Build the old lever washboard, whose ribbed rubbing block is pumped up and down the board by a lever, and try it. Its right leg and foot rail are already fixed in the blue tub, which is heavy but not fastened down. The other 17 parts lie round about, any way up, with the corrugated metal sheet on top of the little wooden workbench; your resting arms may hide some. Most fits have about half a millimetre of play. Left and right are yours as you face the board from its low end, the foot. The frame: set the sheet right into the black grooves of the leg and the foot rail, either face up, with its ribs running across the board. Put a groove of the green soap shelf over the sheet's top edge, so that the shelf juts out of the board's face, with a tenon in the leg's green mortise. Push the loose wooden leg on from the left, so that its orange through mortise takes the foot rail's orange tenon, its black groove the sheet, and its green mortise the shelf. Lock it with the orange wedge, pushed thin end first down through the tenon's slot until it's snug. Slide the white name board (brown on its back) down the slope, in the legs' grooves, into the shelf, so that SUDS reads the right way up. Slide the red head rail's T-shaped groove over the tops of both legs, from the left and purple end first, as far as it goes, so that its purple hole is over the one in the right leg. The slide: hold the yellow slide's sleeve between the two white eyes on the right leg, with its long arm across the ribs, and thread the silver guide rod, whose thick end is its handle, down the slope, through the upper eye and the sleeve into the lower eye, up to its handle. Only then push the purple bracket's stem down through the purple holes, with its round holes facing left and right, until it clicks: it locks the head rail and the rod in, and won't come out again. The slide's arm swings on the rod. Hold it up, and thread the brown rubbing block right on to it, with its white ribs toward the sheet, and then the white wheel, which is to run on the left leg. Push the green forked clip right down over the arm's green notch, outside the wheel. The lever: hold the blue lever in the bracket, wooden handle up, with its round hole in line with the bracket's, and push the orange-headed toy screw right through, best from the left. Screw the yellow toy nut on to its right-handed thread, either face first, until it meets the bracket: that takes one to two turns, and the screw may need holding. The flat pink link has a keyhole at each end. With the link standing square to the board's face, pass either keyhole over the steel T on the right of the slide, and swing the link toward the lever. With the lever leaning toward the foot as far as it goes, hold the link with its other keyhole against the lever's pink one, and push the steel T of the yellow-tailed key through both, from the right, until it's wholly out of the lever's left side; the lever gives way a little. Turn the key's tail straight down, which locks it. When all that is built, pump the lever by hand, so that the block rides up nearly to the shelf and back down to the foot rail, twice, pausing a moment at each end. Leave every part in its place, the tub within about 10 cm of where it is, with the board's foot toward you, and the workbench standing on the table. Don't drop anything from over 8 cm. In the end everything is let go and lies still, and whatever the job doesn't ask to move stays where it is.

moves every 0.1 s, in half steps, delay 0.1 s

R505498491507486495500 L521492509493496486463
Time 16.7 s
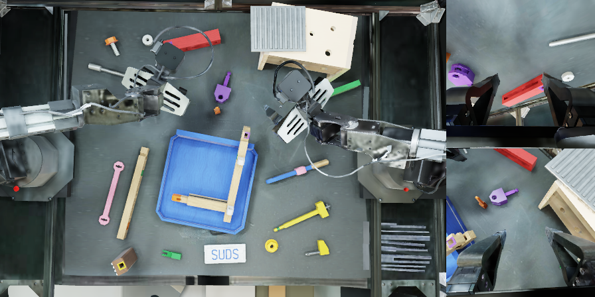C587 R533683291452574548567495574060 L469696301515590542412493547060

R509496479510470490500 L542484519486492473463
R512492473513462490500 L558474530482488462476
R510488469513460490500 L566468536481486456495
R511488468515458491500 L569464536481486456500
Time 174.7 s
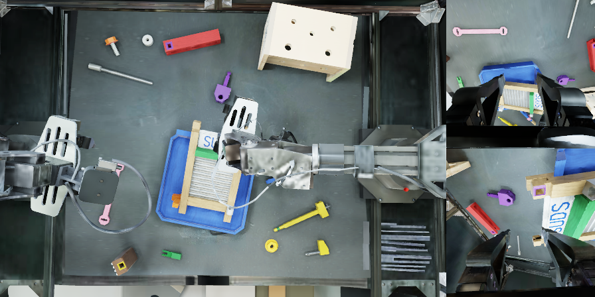C587 R501677275487593535466529411047 L441646253513598513530484594043

R481476564483550512500 L521462515524536515500
R481478562483550512500 L521462515524536515500
R481480562484548513500 L521462515524534515500
R482482563486548511500 L520460514524534515500
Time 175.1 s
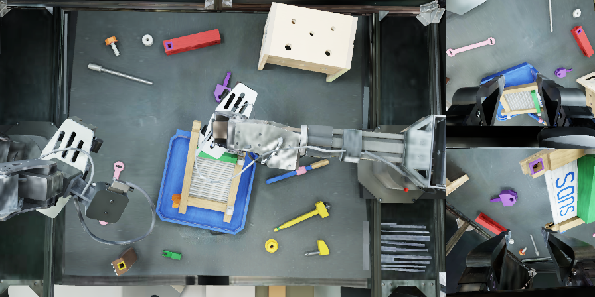C587 R498676281491596528442518420047 L445640256507597524551476582043

R482482563483550512500 L520460514524534515500
R484482564483550512500 L519460515525534513500
R484484564483550512500 L520460516525534513500
R482486563483550512500 L520460514525534513500
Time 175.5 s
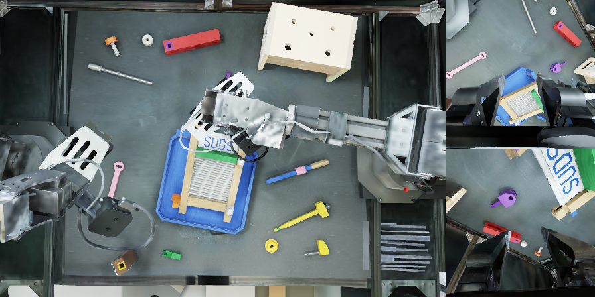C587 R495676287493598519422507437047 L448634259504593537570471565043

R482486563484550513500 L520460514525534513500
R485488563484548513500 L520460514524534515500
R485488563484548513500 L520458516524534515500
R484490564483550512500 L519458515525534513500
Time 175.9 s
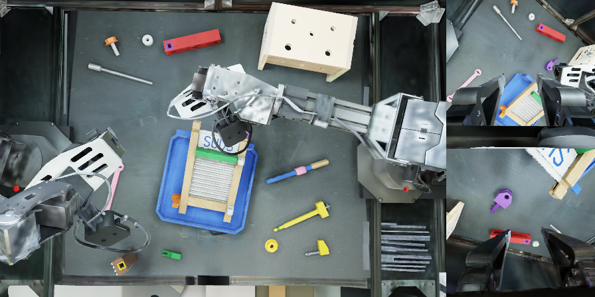C587 R491677292493599510409498459047 L452628261504587549586472543043

R485490565483550512500 L519458515525534513500
R487490564483550512500 L519458515525534513500
R485492565484550513500 L519458515524534512500
R485494565484550513500 L519458515524532512500
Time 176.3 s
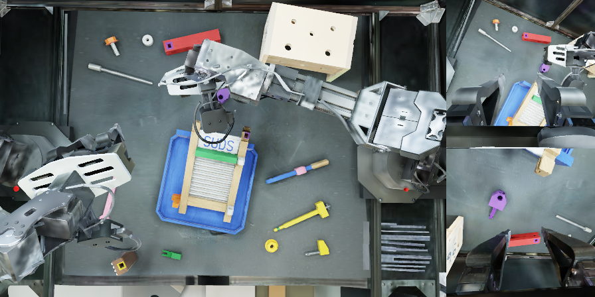C587 R488679297490600502401491486047 L456622264508580559595476519043

R485494565484548513500 L520456514525532513500
R487496564484548513500 L520456514525534513500
R485494565483550515500 L520456514524534512500
R485496565483550515500 L521456515524534512500
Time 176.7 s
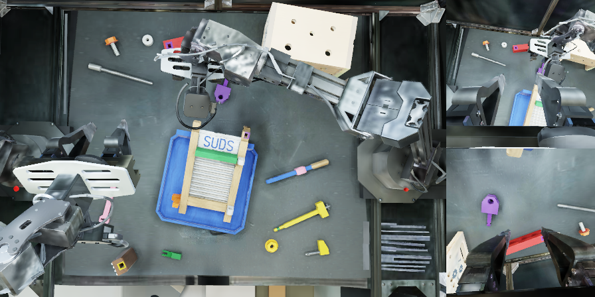C587 R485683302486599494402487513047 L460616266514572568599485495043

R485496565483550515500 L520456516524534512500
R485500565486550514500 L519458515525534513500
R485500565486550514500 L520456514525534510500
R484502567486550514500 L519454515525534510500
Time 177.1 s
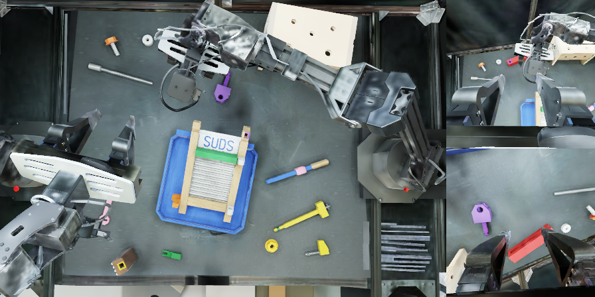C587 R482687307479597488410486540047 L464610268522564574596498473043

R484500570483550515500 L516452515525534510500
R486502571483550515500 L507462511516522505500
R486502571485550516500 L498476506506510499500
R486502571485550516500 L495484503
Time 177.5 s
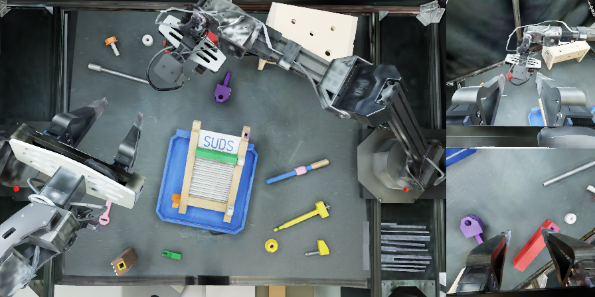C587 R478692313472595484424488564047 L467606270529558576591507459043

R484502570485550516500 L492484504
R484504570486550514500 L492486504
R486504574487550515500 L492486504
R487504570487548515500 L495490503
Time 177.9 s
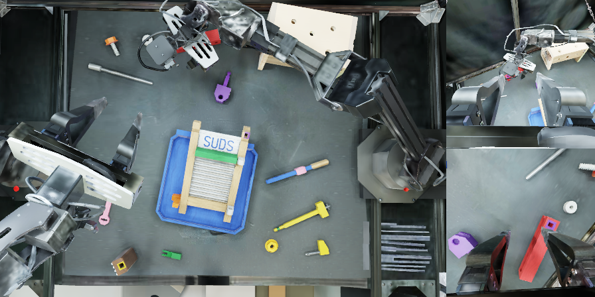C587 R475699318463591483444493582047 L467605270530558575591506458043

R488500568489544514500 L496494502
R493498562490536512500
R496492559493530512500
R496484556497526513500
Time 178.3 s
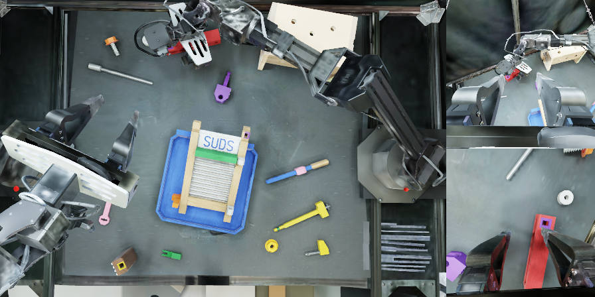C587 R472704322457589483460499592047 L466604270531558575591506459043

R497482554498524512500
R501482552498522509500
R505486551496520507500
R504482552498520509500
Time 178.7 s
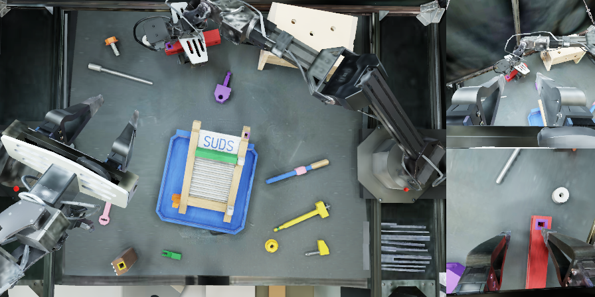C587 R471706323454587484468501595047 L466604270531558575591506459043

R504484552498520509500
R508484550501516506500
R510484547502512504500
R512484546503510505500
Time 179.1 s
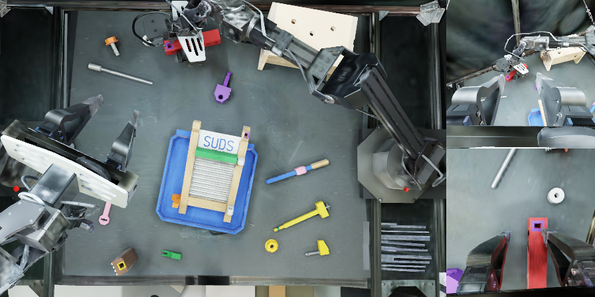C587 R470706324452586484472502596046 L466604270531558575591506459043

R513484544503510505500
R513484544502510504500
R514484543503510503500
R517484542503508503500
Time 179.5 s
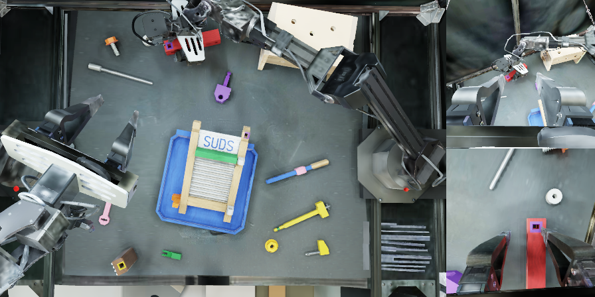C587 R469706325451586485473501596046 L466604270531558575591506459043

R516484541503508503500
R515484538502508501500
R509486523
R494486498
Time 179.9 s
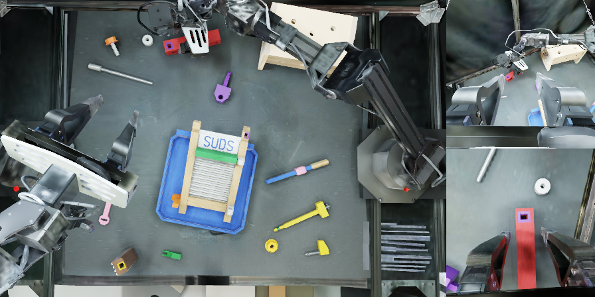C587 R474706333451586488479501598046 L466604270531558575591506458043

R484486482
R482486480
R486486486
R494488495
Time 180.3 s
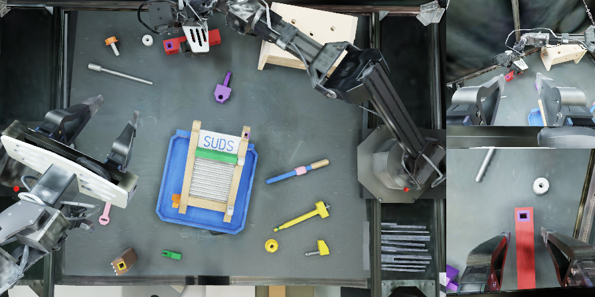C587 R472705330450586488477501597046 L466604270531558575591506458043

R499492502
R500494503
R500494503
R500494503
R499494502
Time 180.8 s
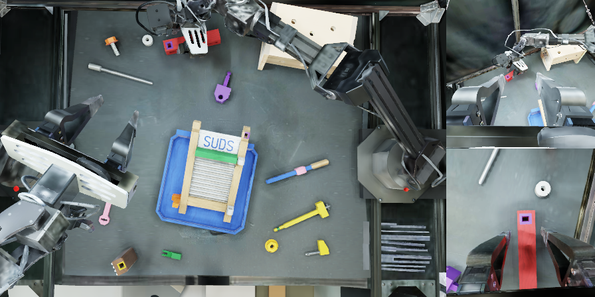C587 R472705330450586488477501597046 L466604270531558575591506458043

R499496502
hold
R494508501
R490516500
R487526497
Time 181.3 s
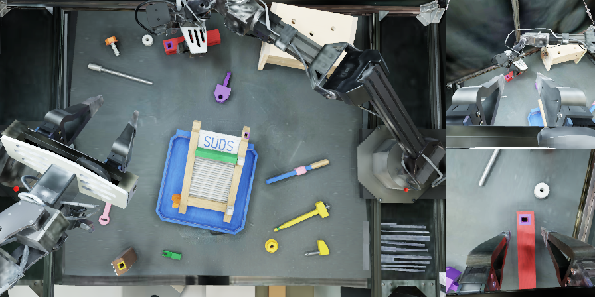C587 R471703330449585488477499597046 L466604270531558575591506458043

R491536498498502499500
R492546494
R494548492
R493550489
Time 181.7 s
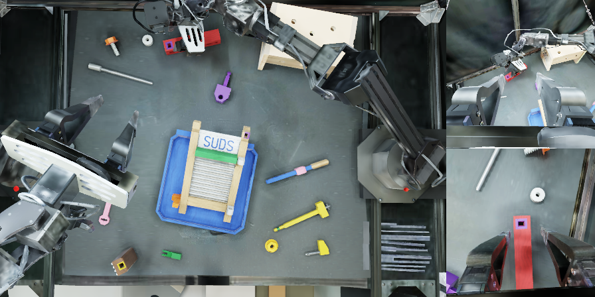C587 R469704331448585490478499598046 L466604270531558575591506458043

R494550492
R494544492
R498540493
R501534493
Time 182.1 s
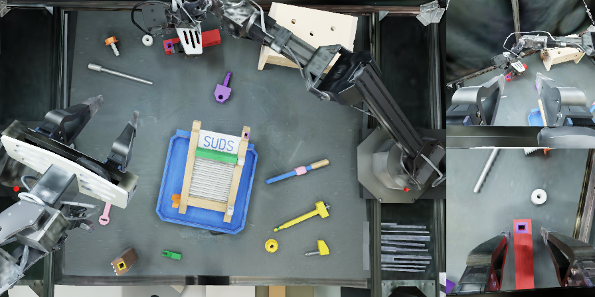C587 R467706330447584489478499598046 L466604270531558575591506458043

R504536493
R504534493
R504534493
R502526494
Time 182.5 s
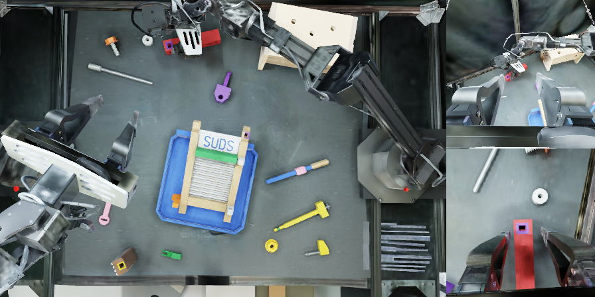C587 R468708330448585489478499598046 L466604270531558575591506458043

R501518496
R501510498
hold
hold
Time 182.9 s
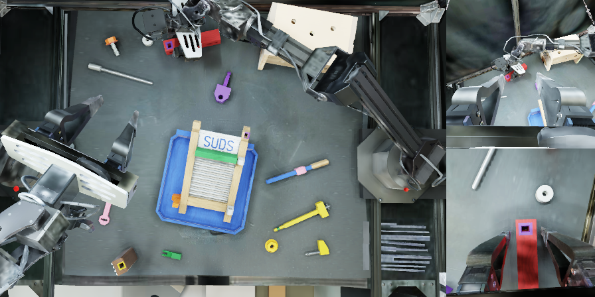C587 R468710329449585488478500598046 L466604270531558575591506458043

hold
R500500500501502498460
R500500500501502498460
R502498501500500500468
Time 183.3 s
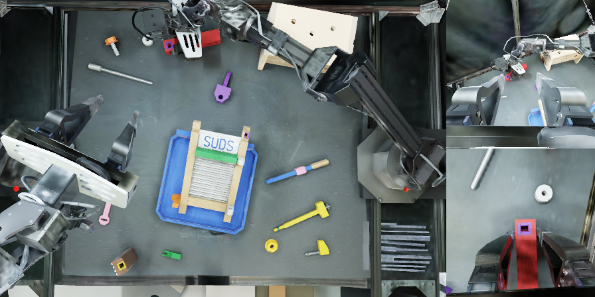C587 R468710330449585489479500598029 L466604270531558575591506458043

R500498500502500501472
R500498500502500501472
R501498498500500500472
hold
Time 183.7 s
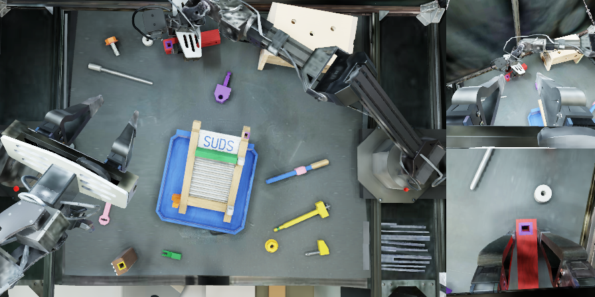C587 R468710330449585489479500598029 L466604270531558575591506458043

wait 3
R502472491498500499490
R503444484496502499490
R505428463487508497490
R503416448480512499490
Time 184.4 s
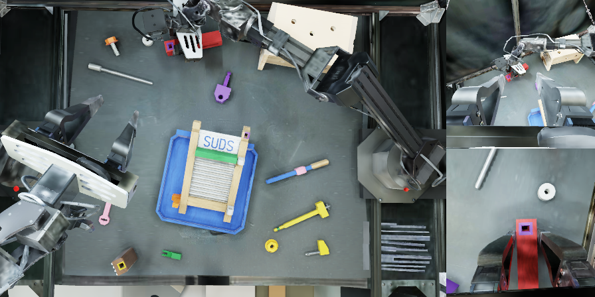C587 R469707327451586487481504598029 L466604270531558575591506458043

R501434457484510500490
R502442450480512499490
R506448443474516497490
R503448448477514497490
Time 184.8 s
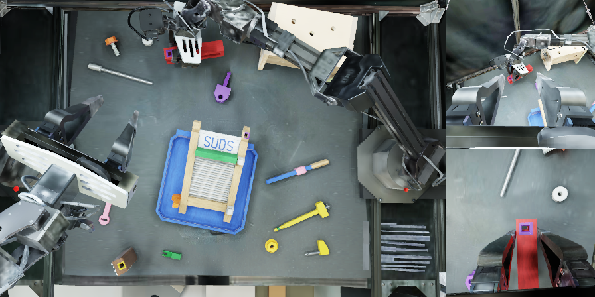C587 R471700317453586479489518598029 L466604270531558575591506458043

R504444444477516497490
R503442436471518497490
R501448449477514499490
R502448447476516498490
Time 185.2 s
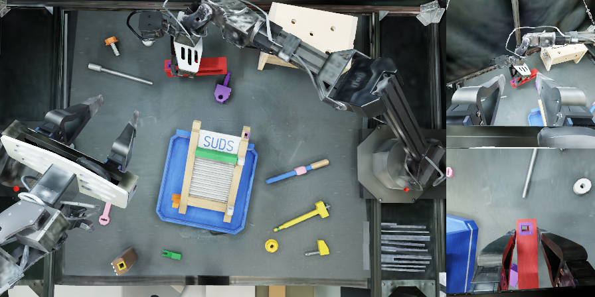C587 R471693307453583470499533594029 L466604270531558575591506458043

R504444441471520494490
R501452454478514498490
R501448452477514497490
R503446443469518493490
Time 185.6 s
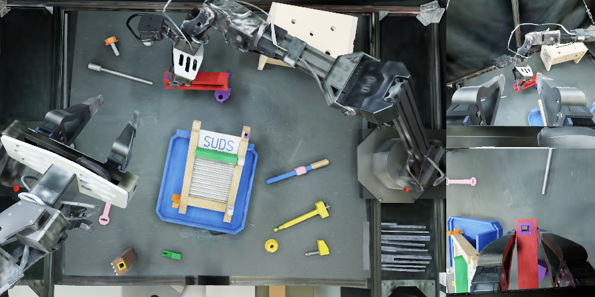C587 R472688298454580463511547588029 L466604270531558575591506458043

R503434436466522491490
R503434433465522489490
R505434434465520489490
R505434440463520488490
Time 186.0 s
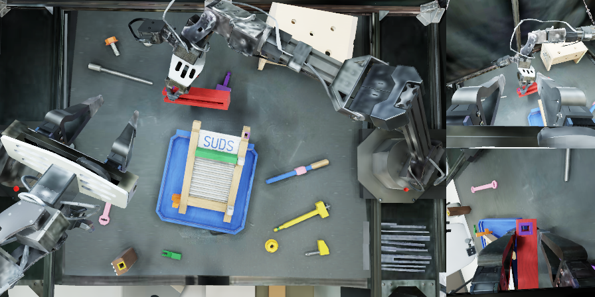C587 R473679287454575452527563573029 L466604270531558575591506458043

R507438444463520488490
R506440445465520487490
R506440451466520485490
R506442451464518484490
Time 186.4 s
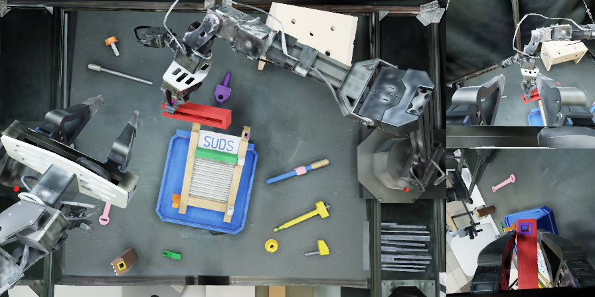C587 R475671278455568443544573553029 L466604270531558575591506458043

R508444455464518484490
R507446459464518484490
R508446465466516482490
R508448465466516482490
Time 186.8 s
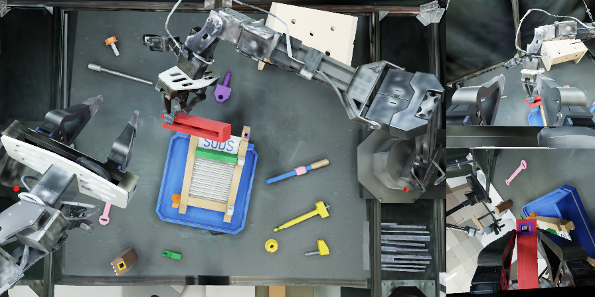C587 R476664271456560434559575530029 L466604270531558575591506458043

R510448469464516481490
R510450472465514479490
R509452476465514479490
R508454481466514478490
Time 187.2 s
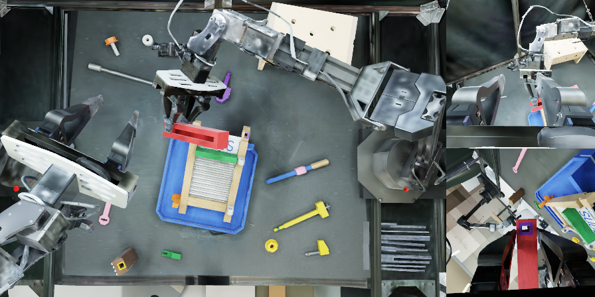C587 R478657265457552426572570507029 L466604270531558575591506458043

R509456486466514478490
R509458492466512478490
R508458496465512477490
R509460502465512477490
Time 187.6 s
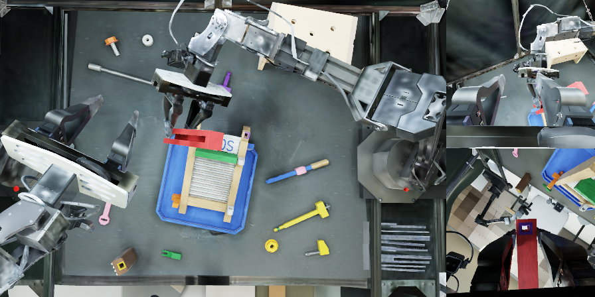C587 R479651262459543420582556488029 L466604270531558575591506458043

R507464511466514475490
R507468514466514475490
R507472516466512475490
R506472518465512474490
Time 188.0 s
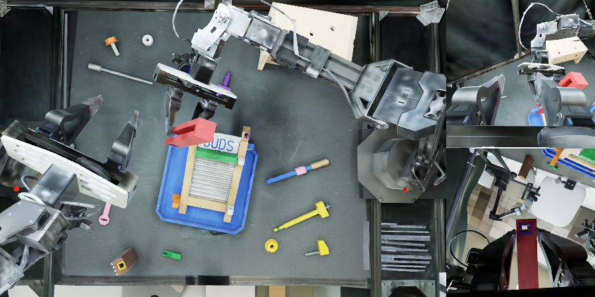C587 R480646262459533415588538472029 L466604270531558575591506458043

R504474524466510472490
R504480527466510472490
R501488534466510472490
R497494542463510472490
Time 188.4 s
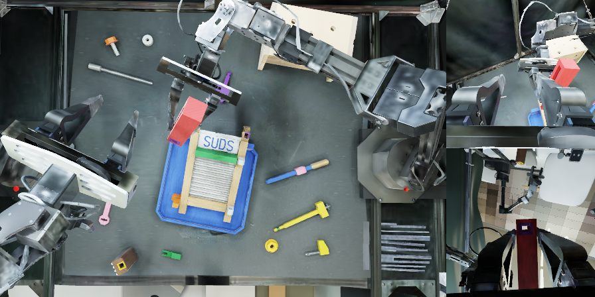C587 R481641264459523412591515461029 L466604270531558575591506458043

R496500533476508483490 L528498500
R495500525489504494490 L551500501
R496502515 L560500502
R496502512 L542500506
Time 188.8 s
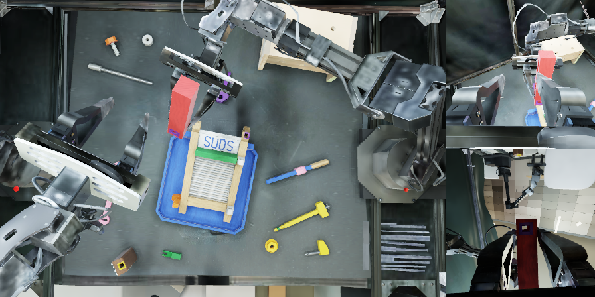C587 R481641267458518411591504458029 L472605269531558575591506458043

R496502512 L535498505
R496502512 L533498504
R497502510 L533500504
R498500509 L527498504
